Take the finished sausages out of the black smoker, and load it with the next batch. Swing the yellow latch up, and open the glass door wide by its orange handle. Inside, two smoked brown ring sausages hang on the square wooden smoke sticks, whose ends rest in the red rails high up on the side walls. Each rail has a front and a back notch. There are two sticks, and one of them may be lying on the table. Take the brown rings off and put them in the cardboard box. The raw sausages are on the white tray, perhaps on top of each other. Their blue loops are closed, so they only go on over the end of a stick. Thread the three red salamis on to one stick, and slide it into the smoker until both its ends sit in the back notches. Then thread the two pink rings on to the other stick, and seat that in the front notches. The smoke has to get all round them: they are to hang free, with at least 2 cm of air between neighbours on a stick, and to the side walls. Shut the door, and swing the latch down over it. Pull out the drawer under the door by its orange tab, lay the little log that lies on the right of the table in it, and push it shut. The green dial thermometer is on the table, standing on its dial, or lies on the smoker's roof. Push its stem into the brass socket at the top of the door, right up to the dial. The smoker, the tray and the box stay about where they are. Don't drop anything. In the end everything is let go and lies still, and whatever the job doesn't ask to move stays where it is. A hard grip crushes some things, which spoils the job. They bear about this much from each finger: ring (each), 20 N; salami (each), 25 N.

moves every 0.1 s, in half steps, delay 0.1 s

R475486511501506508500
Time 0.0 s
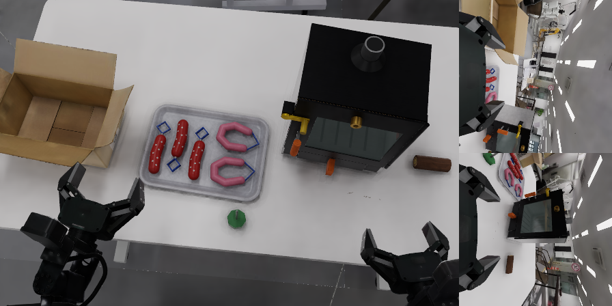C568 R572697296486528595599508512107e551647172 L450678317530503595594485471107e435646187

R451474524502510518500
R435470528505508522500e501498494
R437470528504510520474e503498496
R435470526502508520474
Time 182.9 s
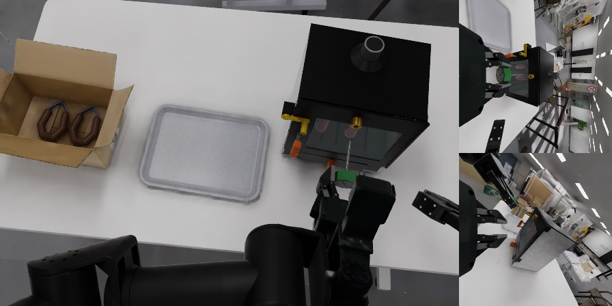C568 R577675299430534563562572531025e605629186 L545667306522548585597499476039e449646253

L509500511498496502500
L507498511498496502500
L503500506
Le503504490
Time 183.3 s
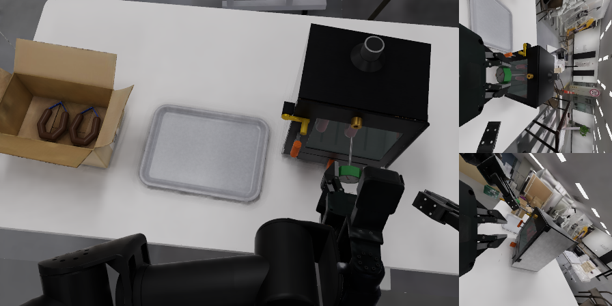C568 R577675299430534563562572531025e605629186 L547667308518550585598500480039e453645253

Le501504490
hold
hold
hold
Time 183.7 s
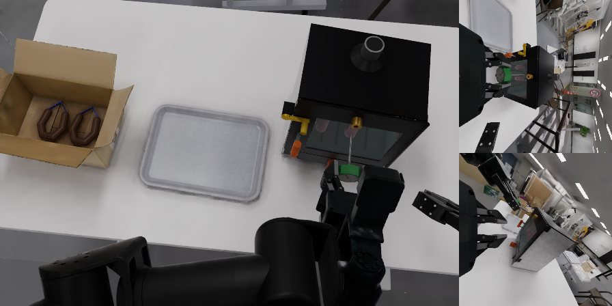C568 R577675299430534563562572531025e605629186 L547667308517550585598500480039e454645252

L509494505
L514492512
L507494511
L502498514
L502500516
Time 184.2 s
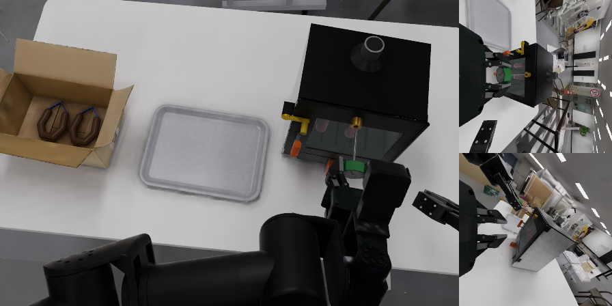C568 R577675299430534563562572531025e605629186 L548666310518550585598500480039e455645253

L502498518
L502500516
L502500518
L502500518
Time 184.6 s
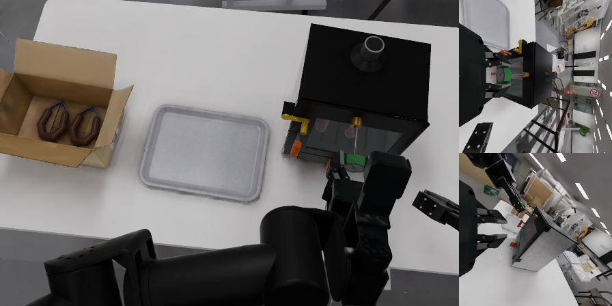C568 R577675299430534563562572531025e605629186 L549666312518550585598500479039e456644254

L501498512
L501496506
L500496504
L500498504
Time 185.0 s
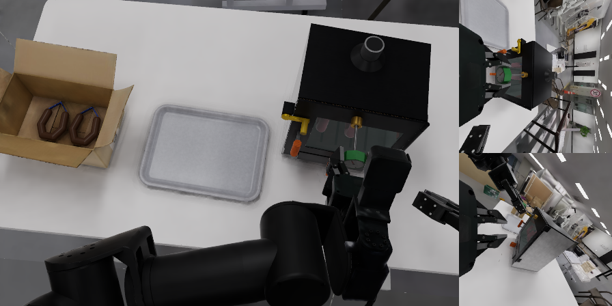C568 R577675299430534563562572531025e605629186 L549667314518550585598500480039e456643255

L500498504
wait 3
L505498522
L509498541
L510498549
L512500549
L511500541
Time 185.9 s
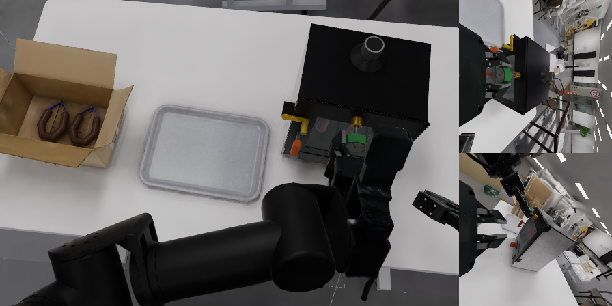C568 R577675298430534563562572531025e605629186 L550667321517550585598500480039e458641258

L508498533
L506498515502502500514
L505496505502502500514
L500504498500500502510
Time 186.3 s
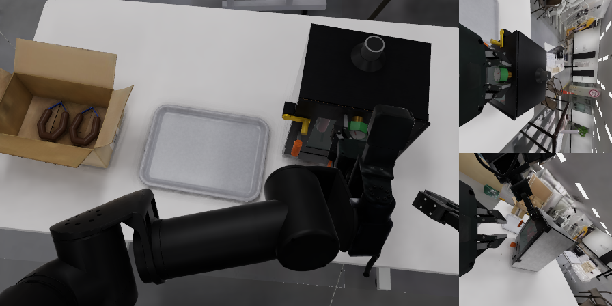C568 R577675298430534563562572531025e605629186 L552666328518549585598499480045e460637264

L500508496
L498508496
L498508496
L498506498
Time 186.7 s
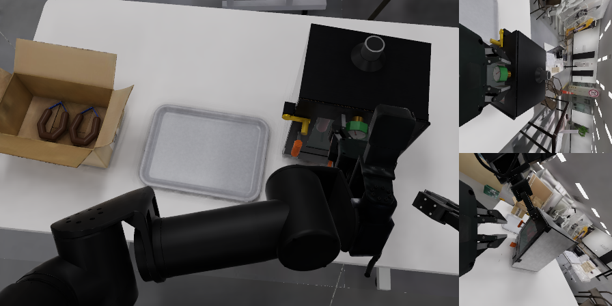C568 R577675298430534563562572531025e605629186 L552666328518549585598500480051e459637264

L492498469
L487490447
L493490440
L496496464
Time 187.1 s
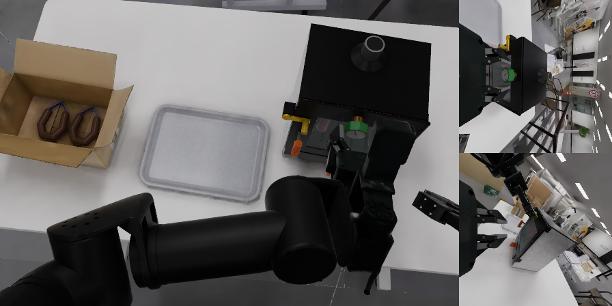C568 R577675298430534563562572531025e605629186 L551664321517549585598500480051e458638263

L497496472
L493494473
L496494470
L495496476
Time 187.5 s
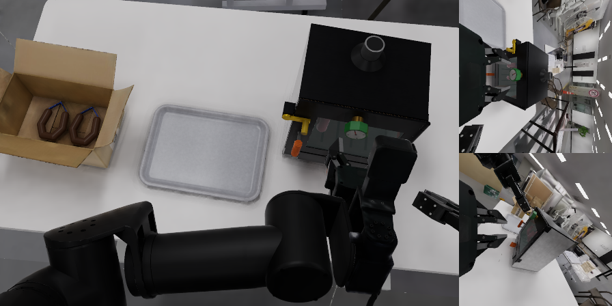C568 R577675298430534563562572531025e605629186 L550663316517550585598500480051e456639262

L498496480
L498496482
L498498484
L496498484
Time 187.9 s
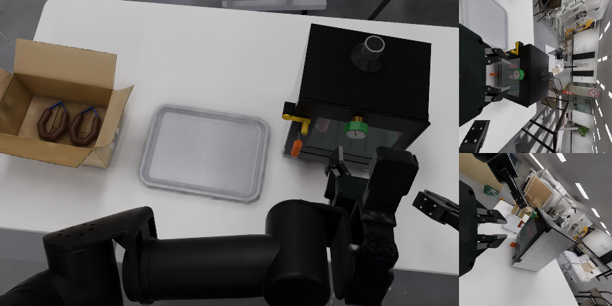C568 R577675298430534563562572531025e605629186 L549662312517550585598500480051e455640260

L496498484
L499498488e498510484
L499500494e500510484
hold
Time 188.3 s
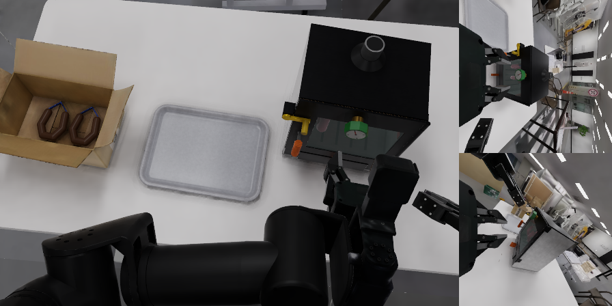C568 R577675298430534563562572531025e605629186 L548661310517549585598501480051e455641259

hold
hold
hold
hold
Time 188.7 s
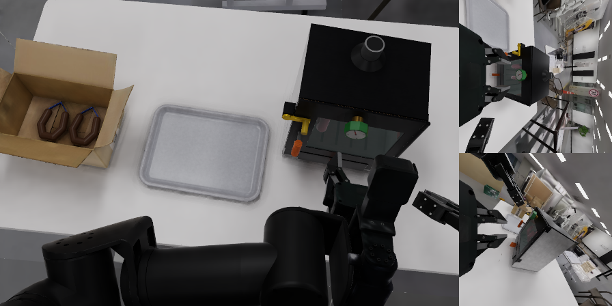C568 R577675298430534563562572531025e605629186 L548662309517550585598500480051e455642258

hold
hold
hold
hold
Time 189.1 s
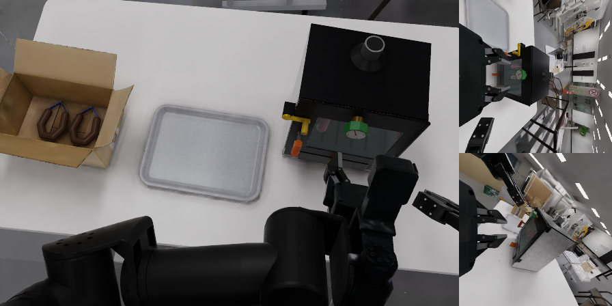C568 R577675298430534563562572531025e605629186 L548661309517550585598500480051e455642258

hold
hold
hold
hold
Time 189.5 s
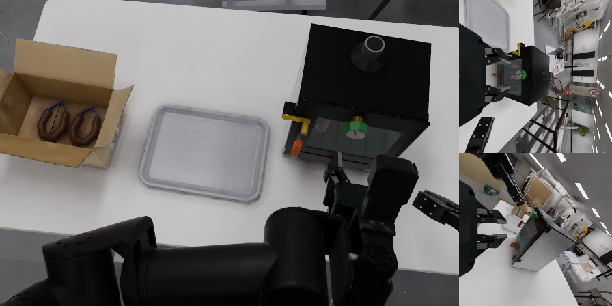C568 R577675298430534563562572531025e605629186 L548661309517550585598500480051e455642258

hold
hold
hold
